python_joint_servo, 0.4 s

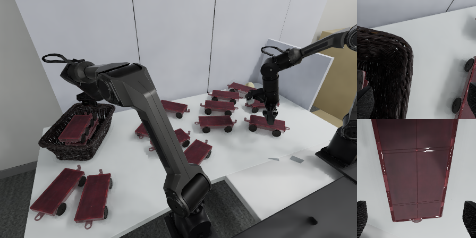R joints 28 101 -59 -12 66 -8, 245 -218 88, -13 -25 -96, 67 -73 10, 95. L joints 25 123 -105 -37 59 58, 512 420 171, 51 -33 -79, -32 -93 18, 95. Camera -229 435 569, 74 -33 -58, -41 -91 0
right.servo_j([0.497, 1.763, -1.035, -0.206, 1.153, -0.137])
right.gripper.move(0.095)
left.servo_j([0.434, 2.151, -1.832, -0.652, 1.034, 1.006])
left.gripper.move(0.095)

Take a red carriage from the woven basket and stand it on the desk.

right.servo_j([0.497, 1.763, -1.033, -0.208, 1.153, -0.139])
right.gripper.move(0.094)
left.servo_j([0.516, 2.263, -2.010, -0.621, 1.068, 1.094])
left.gripper.move(0.094)
